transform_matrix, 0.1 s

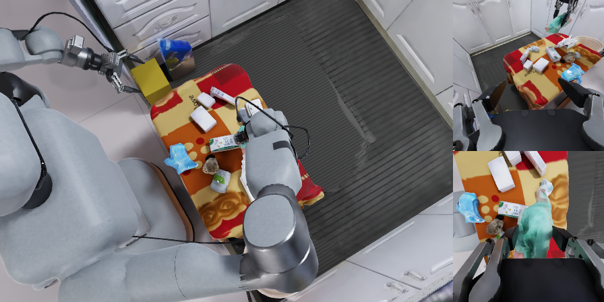R 464 -15 685, 3 18 -98, 99 -13 0, 63. L 252 330 728, 65 -43 -62, -55 -83 0, 100. Camera 269 -211 1700, 10 18 -98, 87 -50 0
right matrix: 0.130 0.991 0.028 0.464 0.975 -0.133 0.178 -0.015 0.180 0.004 -0.984 0.685; gripper: 0.063
left matrix: 0.518 -0.551 0.654 0.252 -0.341 -0.834 -0.433 0.330 0.784 0.001 -0.621 0.728; gripper: 0.100

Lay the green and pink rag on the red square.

right matrix: 0.136 0.990 0.030 0.478 0.974 -0.139 0.176 -0.050 0.179 0.005 -0.984 0.674; gripper: 0.054
left matrix: 0.518 -0.552 0.654 0.252 -0.341 -0.834 -0.433 0.330 0.785 0.001 -0.620 0.728
